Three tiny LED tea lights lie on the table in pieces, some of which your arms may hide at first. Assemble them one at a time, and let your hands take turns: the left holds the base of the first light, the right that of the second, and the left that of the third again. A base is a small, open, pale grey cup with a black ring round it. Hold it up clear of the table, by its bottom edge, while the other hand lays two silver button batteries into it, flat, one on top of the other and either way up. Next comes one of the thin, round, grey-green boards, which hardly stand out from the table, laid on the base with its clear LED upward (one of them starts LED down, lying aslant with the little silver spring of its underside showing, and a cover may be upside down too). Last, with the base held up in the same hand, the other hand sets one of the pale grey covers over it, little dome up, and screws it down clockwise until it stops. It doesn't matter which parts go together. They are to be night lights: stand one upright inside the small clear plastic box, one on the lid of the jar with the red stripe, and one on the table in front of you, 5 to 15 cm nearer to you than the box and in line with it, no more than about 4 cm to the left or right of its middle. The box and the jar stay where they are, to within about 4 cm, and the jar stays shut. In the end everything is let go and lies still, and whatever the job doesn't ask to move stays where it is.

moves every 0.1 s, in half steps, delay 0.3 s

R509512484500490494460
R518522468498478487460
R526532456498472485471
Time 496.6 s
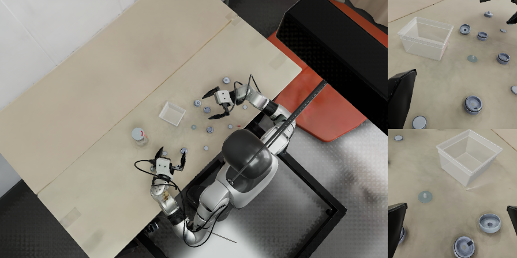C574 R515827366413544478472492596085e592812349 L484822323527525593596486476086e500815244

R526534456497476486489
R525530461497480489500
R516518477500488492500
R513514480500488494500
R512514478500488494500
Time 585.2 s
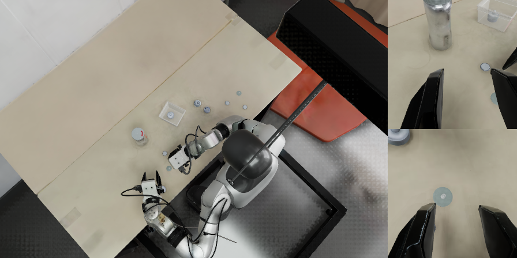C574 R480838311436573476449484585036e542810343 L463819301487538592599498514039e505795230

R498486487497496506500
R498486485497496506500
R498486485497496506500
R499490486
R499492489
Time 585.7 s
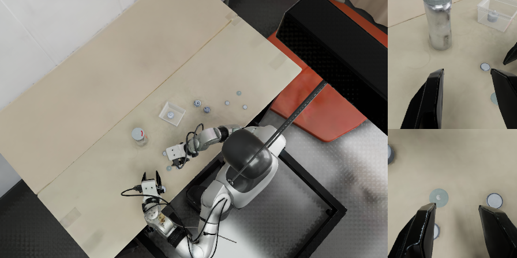C574 R479837313436573477466500594036e542814337 L463819301487538592599498514039e505795230

R500496494
hold
hold
hold
R521494519496504513508 L512508511496514502500
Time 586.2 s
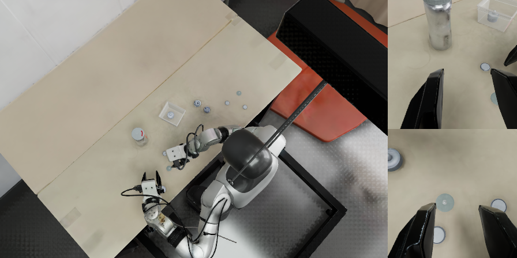C574 R479835312435572476465500594036e543814337 L463819301487538592599498514039e505795230

R542486541494510527508 L526518521494528503500
R535480532496506526505 L525520517493526502500
R533474532497504527500 L526522519493524502500
R534472539496504529500 L529524521492524500500
R546478553494508530500 L534526528493528502500
R542466552494506533500 L537530525492528500500
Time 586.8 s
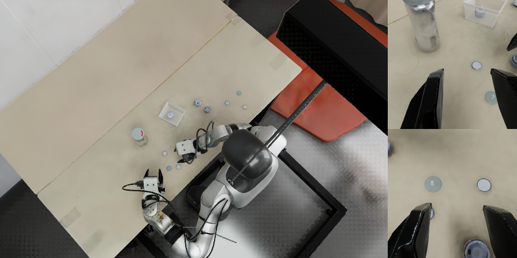C574 R485835317426564477470499595043e554819340 L466821303498540591600500502039e502796231

R541468556494508533500e610486525 L538530527492528500500
R541468562496508534500 L540530528490528502500
R524472539496504526500 L526522519493518502500
R523470540497504527500 L526524516494518500500
R532474554497508527500 L531524520494522500500
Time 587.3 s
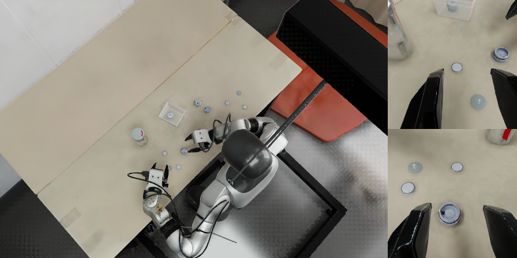C574 R497833329415549480476498597043e576819346 L473825310515545588598501482039e497796235

R546482572498510528500 L537526528493528502500
R526482551501506523500 L528522517492520500500
R528482553501506523500 L528524514492520500500
R538484559500508524500 L531528517490522502500
R550486576500512527500 L537530525490528502500
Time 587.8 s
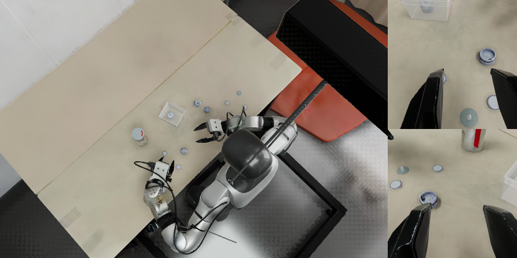C574 R505830339407532482481500598043e593815343 L479829315529547583594502466039e492798239

R534486555502508518500 L526524516492518500500
R537488555499508518500 L528526514492518500500
R544488559498508520500 L531528517492522500500
R551492568495510523500 L532526524493526502500
R538492553499508518500 L525524514492520500500
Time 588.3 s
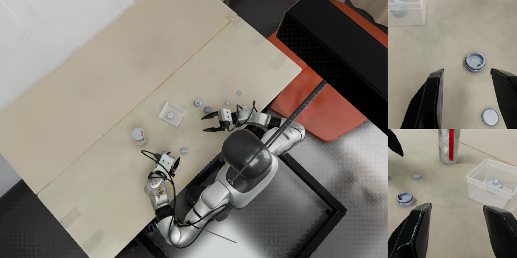C574 R512827350402516486486499599043e600813339 L485833320541551575588501452039e488801244

R533496547499508516500 L514518502492510500500
R533500541499506513500 L506510500494504500500
R533500541498508511500 L503502500
R527500536498506509500
R523500529499506507500
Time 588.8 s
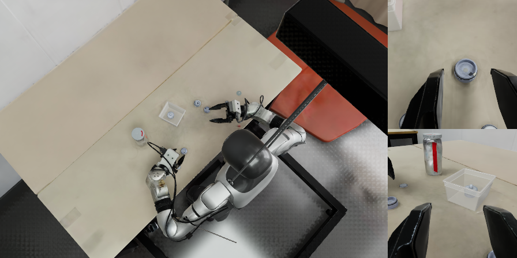C574 R519826360400501490490500600043e601814336 L490837323550554568581499441039e485804250

R518500525500504506500
R518500522500504506500
R517500523499504504500
R518502522499504504500
R517500520
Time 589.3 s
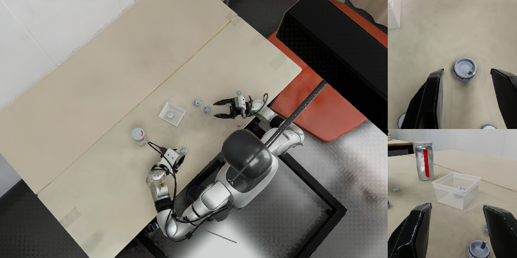C574 R523826365400494493493501600043e599815336 L490837323550555567581498441039e485804250

R512500516
R509500511
R508500510
R509500508
R507500507
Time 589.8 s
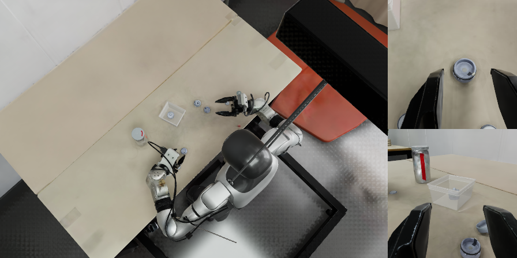C574 R525826367401491494493502600043e598816336 L490837323550555567581498441039e485803250

R506500508
R506502505
R504502504
hold
hold
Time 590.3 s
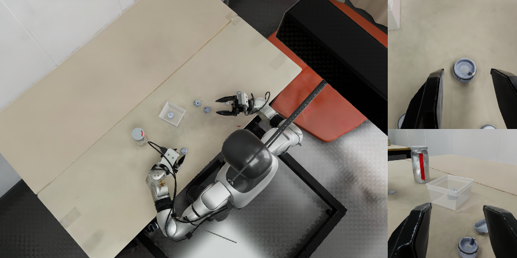C574 R526826368401491494494501600043e599816336 L490837323550555567581499441039e485803250

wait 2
L509514511
L518528522
L519536523
L513538515
L507532507
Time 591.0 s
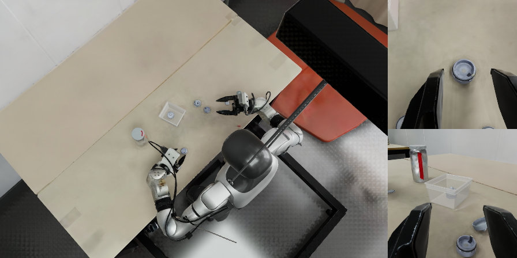C574 R526826368401491495494501600043e599816336 L491838324551555566580499440039e485804250

L506526505
L502518504
L500512503
L500506503503500500460
L501502501503500500460
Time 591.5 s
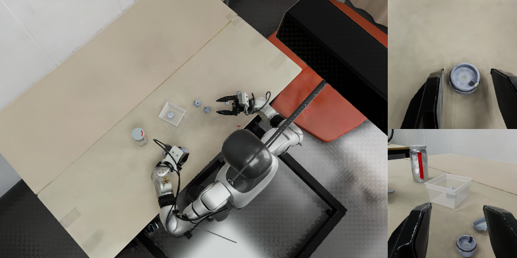C574 R526826368401491495494501600043e599816336 L494845327551555566580498440039e486809253

L501500501501500499475
L503502500500500500476
L503502500500500500476
L503488500
L501476499
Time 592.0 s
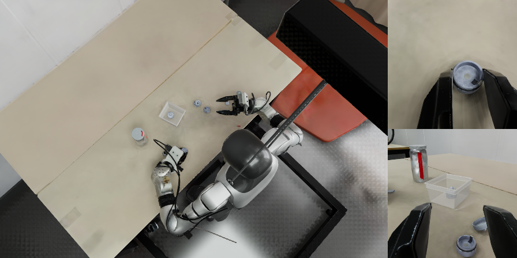C574 R526826368401491495494501600043e599816336 L494846327551555566580499440025e486809254

L509452519
L513436542
L521428554
L522430553
L518458530
L510486509
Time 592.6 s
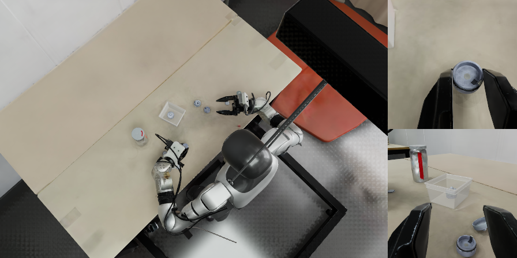C574 R526826368401491495494501600043e599816336 L495837332550555567580500440024e484807256

L504500498
hold
hold
hold
hold
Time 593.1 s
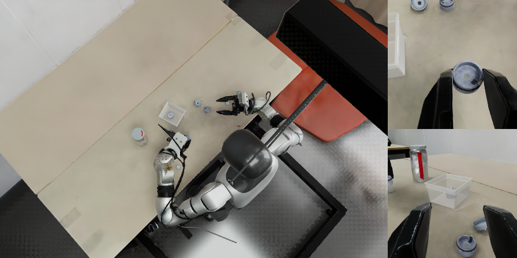C574 R526826368401491495494501600043e599816336 L498831337550555566580499440024e481806261

hold
R490500491500492503500 L507478522
R481500480499484504500 L513458542
R473502473497478506500 L519448553
R479502475496482504500 L513468533494498497490
R467504468497476506500 L506492514494498497490
R452504451496468507500 L499506501494496497490
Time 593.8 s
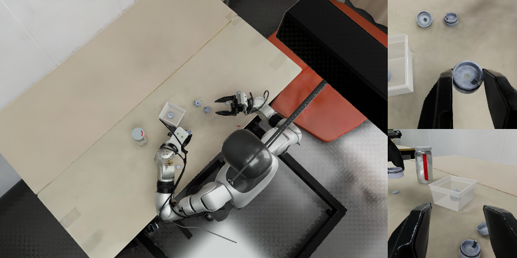C574 R524825367401490489489501599043e597816337 L499825342550554567580501439024e479806266

R445504444496464507500 L497504500
R451510444497468503500 L497502500
R460510452499472501500
R474508469500482500500
R479506473499484501500
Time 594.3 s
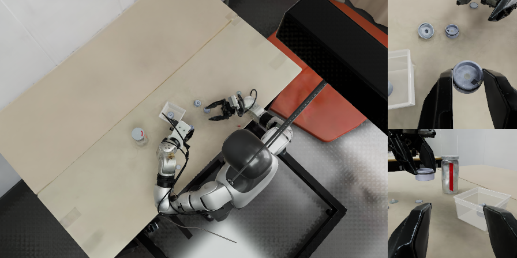C574 R516825359406484470469502595043e589819340 L501822345551555566580499440024e478805271

R478504474499486501500
R478502474500486503500
R481502477501486501500
R482502478501488501500
R483502480501488501500
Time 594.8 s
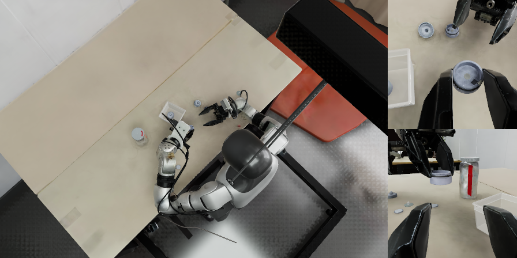C574 R510826353411482459458502591043e583821342 L501822345551555566580498440024e478805271

R483500480499490501500
R482500481500490503500
R486500482500490503500
R491500486501492501500
R495500490
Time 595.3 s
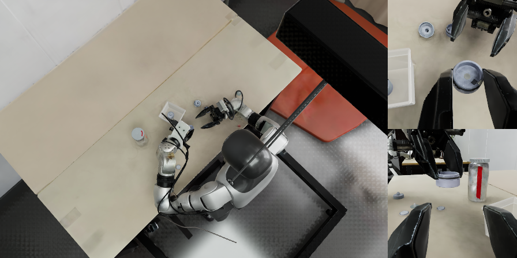C574 R507826350414480453452502588043e579821343 L501822345551555566580498440024e478805271

R494498492
R494498492
R494498492
R495498493
R497498497
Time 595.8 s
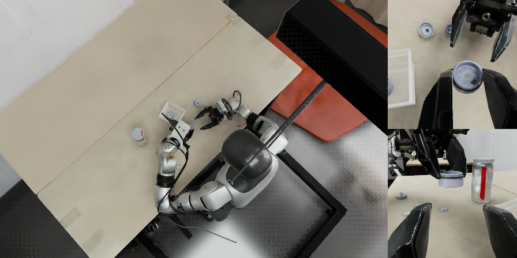C574 R506827349415480451450502586043e578821343 L501822345550555566580498440024e478805272

hold
hold
hold
hold
R493494493
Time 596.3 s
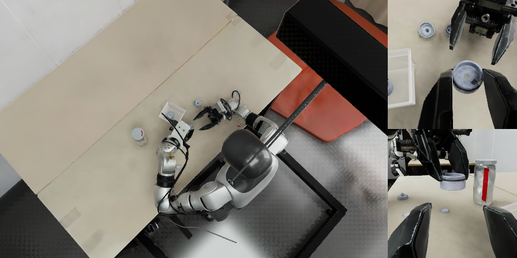C574 R506826349416480450448501586043e577821343 L501822345550555566580498440024e478805272

R484488485
R487488488
R487492488
R487494488
R485492487
R490494491
R490496493
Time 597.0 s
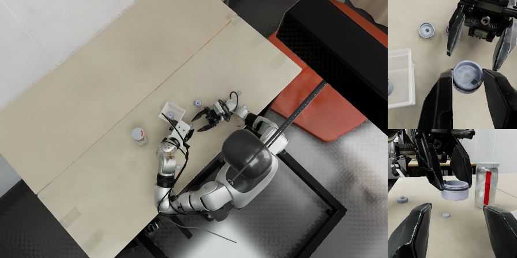C574 R503825347416480449448501586043e577821343 L501822345550555566580498440024e478805272

R488498492
R485496489
R485498489
R490496493
R494498497
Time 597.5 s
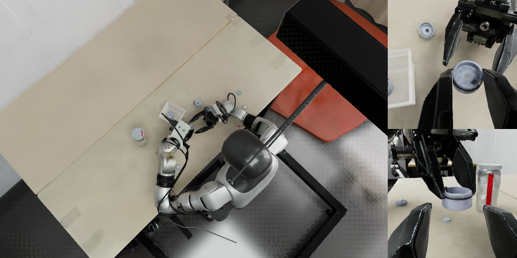C574 R501824345416480449448501586043e576822342 L501822345550555566580498440024e478805272

hold
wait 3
R499496499
hold
hold
hold
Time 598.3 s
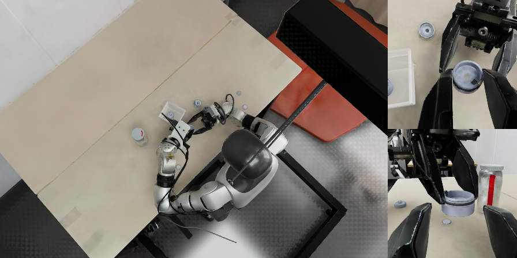C574 R499824344416480449448501586043e575822342 L501822345550555566580498440024e478805272

hold
R501500501500500500460
R501500501500502500460
R500500503500502500471
R499498501500500500475
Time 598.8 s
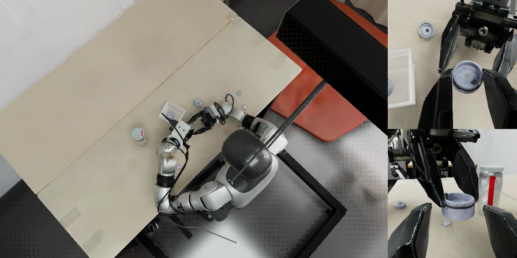C574 R499823343416480449448501585037e575822342 L500822345550555567581499441024e478805272

R499498501500500500476
R499498501500500500476
L500502500500500500514
L500502500500500500514
L501502499500502500511
L503502497
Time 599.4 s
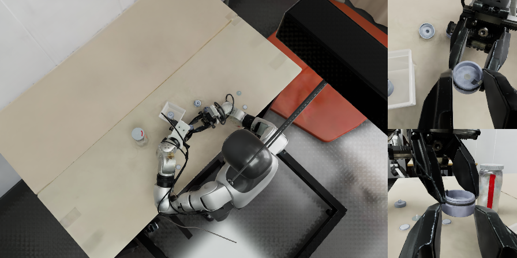C574 R499824343416481449448501586025e575822342 L501822345550555567580498440025e478805272

L501504499
hold
hold
L492494490
L486486482
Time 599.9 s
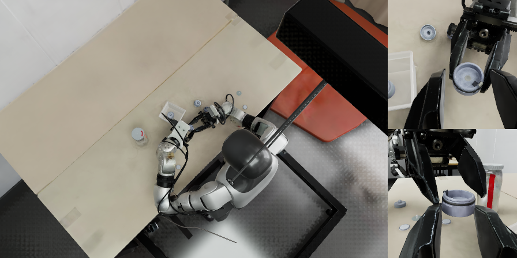C574 R499824343416481449448502586025e575822342 L501822345551554567580499440036e478805271

L467496468
L457508458
R501504499 L449514458504500501500
R501504499 L443516464507500504495
L442520463506500505495
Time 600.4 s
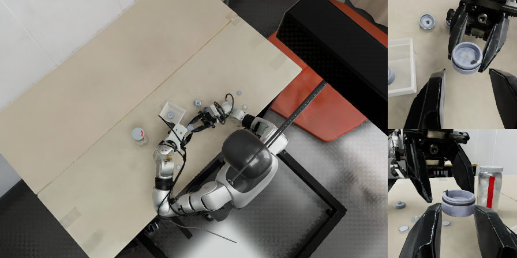C574 R499823344416480449448501586025e575822342 L497823341551557565580496441036e478804268

R501504499 L440524465504500504500
L440526465504500504500
L437530465504500504500
L439530463504500504500
L440528465504500504500
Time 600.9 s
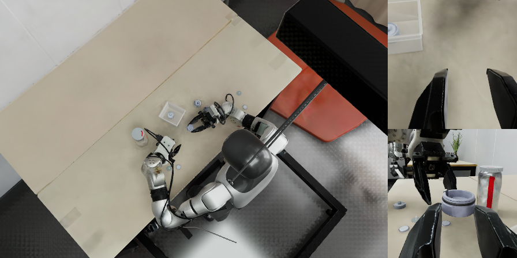C574 R499823343416480450448501586025e575822342 L486830331551557565580496441032e480803259

L449526467
L456524471
L464518478
L469512483503500506500
L484510496
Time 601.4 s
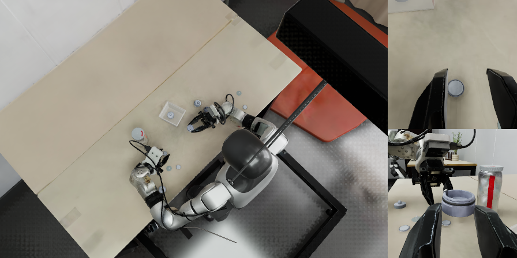C574 R499823343416480450448501586025e575822342 L475838323550557565580497441032e481805258

L495510506
L502508513
L503508511e496494504
L503508511e494492503
L506506511
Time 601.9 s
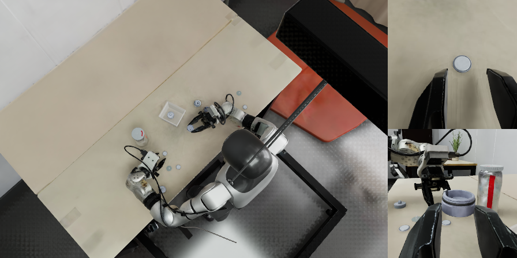C574 R499823343416481450448501586025e575822342 L471843320550558565580498440032e482806259

L505504510
L502498507
L499496507
L497494506
L499494504
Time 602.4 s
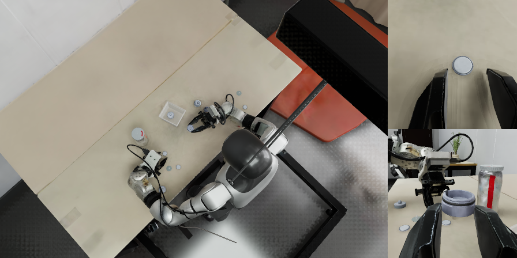C574 R499823343416481450448501586025e576822342 L472846322550559564580498440032e481806260

L499492504
L499492504
L500494503
L499494501
L499496501
hold
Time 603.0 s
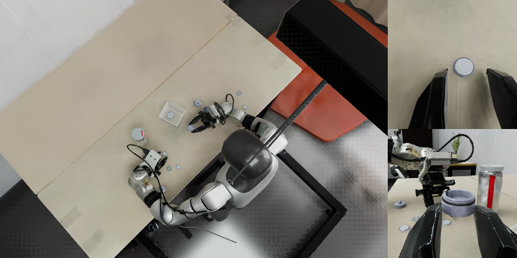C574 R499823343416481449448501586025e576822342 L472846322550558564580498440032e481806260

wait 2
L503504506
L506510511
L506516511
L509520508
L503520503
L503516500
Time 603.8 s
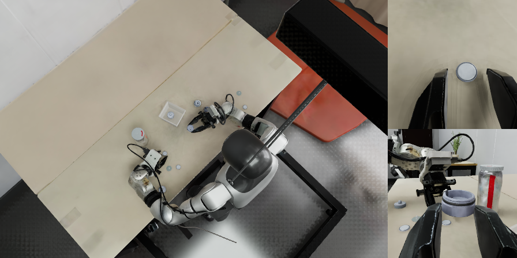C574 R499823343416481449448501586025e576822342 L473845324549557566580499440032e481807261

L501512499
L501510499
L503510497497500497468
L503510497496500499467
L503510497496500499482
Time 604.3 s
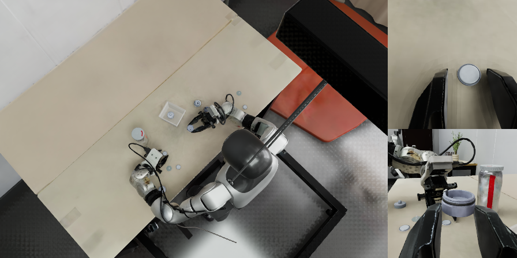C574 R499823343416481449448501586025e576822342 L473847325549557566580500440032e482808262

L503510497496500499483
L503508497496500499483
L503494497
L503482497
L520458510
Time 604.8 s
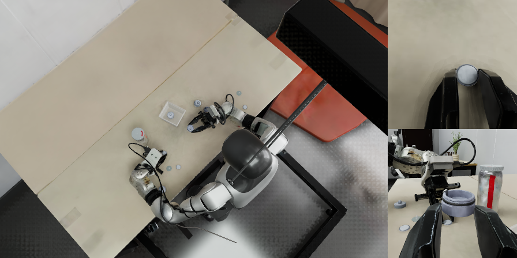C574 R499823343416481449448501586025e576822342 L473847325550557566580500440018e481808262

L537436528
L547422540
L549418542
L531442528
L516466515
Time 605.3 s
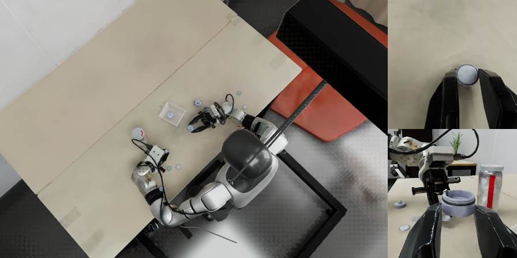C574 R499823343416481449448501586025e576822342 L477842326549559564580497440018e481805260

L502484507
L497484506507500501490
L497486506506500503490
L497486506506500503490
L499490504
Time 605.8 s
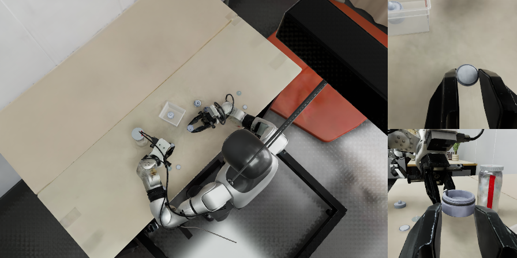C574 R499823343416481449448501586025e576822342 L482835330550559563580496440018e479802259

L499492501
L499496501
hold
hold
hold
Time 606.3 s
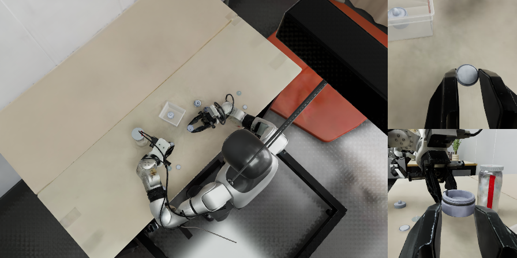C574 R499823343416481449448501586025e576822342 L481833331549558565580498440018e479802259

L517478508500494500490
L535458515500488500490
L561438526500484497490
L572430531498482496490
L568446532497484497490
L554470527496488499490
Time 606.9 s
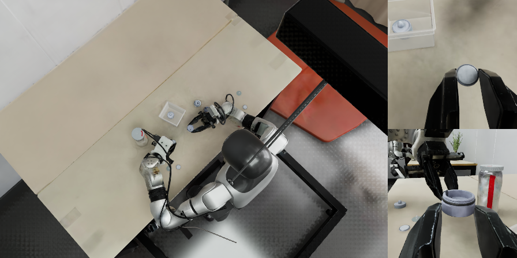C574 R499823343416481449448501586025e576822342 L485828333546557568583500444018e479801259

L539490519494490497490
L526494516496492499490
L520498513496494499490
L515498511496496499490
L510504509
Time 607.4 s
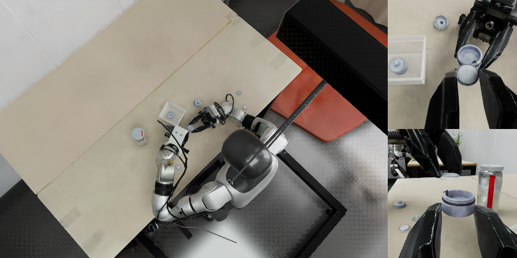C574 R499823343416481449448501586025e576822342 L497818340539557572588500452018e477800265

L508512510
L508516512
L505518513
L502516513
L500514508
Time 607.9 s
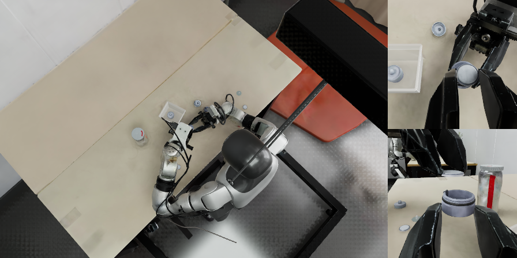C574 R499823343416481449448501586025e576822342 L500817343539557573589499454018e476802270

L499510504
L499508501
L499506501
L499506501
L499506501
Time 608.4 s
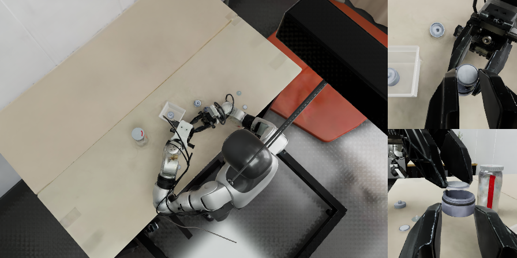C574 R499823343416481449448501586025e576822342 L501818345539557572589498454018e477803272

L499506501
hold
hold
hold
hold
R501500501
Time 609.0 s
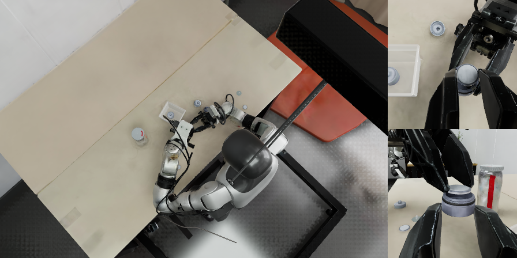C574 R499823343416481449448501586025e576822342 L501819345538558572589498454018e477803272

R504500501
R504500501
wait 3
L500500500500498500515
L500498500500500500515
L501498499500500500511
hold
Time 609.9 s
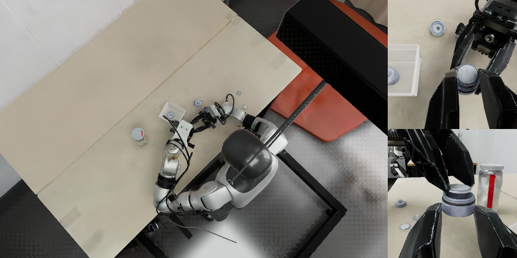C574 R499824343416481450448501586025e576822342 L501819345538558572589498454019e477803272

hold
hold
hold
hold
hold
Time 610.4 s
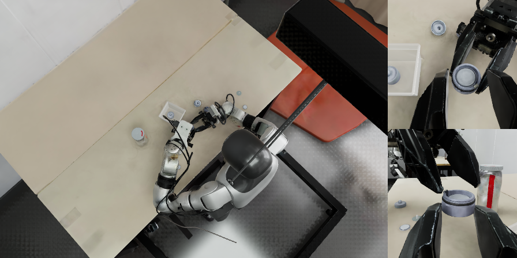C574 R499823344416481450448501586025e576822342 L501819345538558572589498455031e477803272

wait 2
L494494492
L491486483
L483500463500514500500
L478516444500528500500
L471518452503526503500
L477522454504532501500
L475530450504534501500
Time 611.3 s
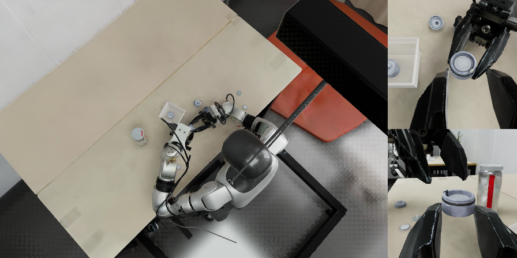C574 R499823344416481450448501586025e576822342 L498819340541559570587497452031e477801267

L474530454503530503500
L474532452503532503500
L472538445501534501500
L472538447501528501500
L473538446501530501500
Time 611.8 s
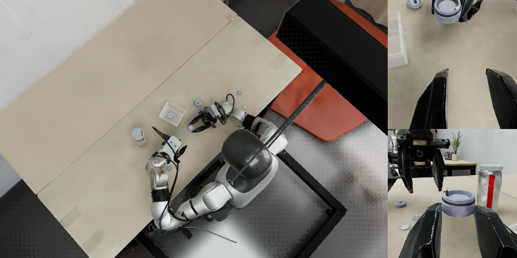C574 R499823344416481450449501586025e576822342 L493825329556557560574498433031e479799257

L473542440500534500500
L475540447499530501500
L477538452499526501500
L479534454499526501500e489490517
L480532457499522501500e480472522
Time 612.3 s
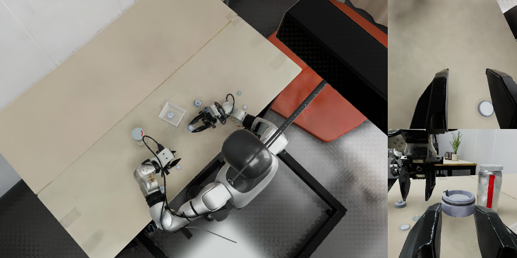C574 R499823344416481450449501586025e576822342 L487832318568556546557499418031e480801257

L485528460499518499500
L496524469498512496500
L506524481496506496500
L508520491
L510518498
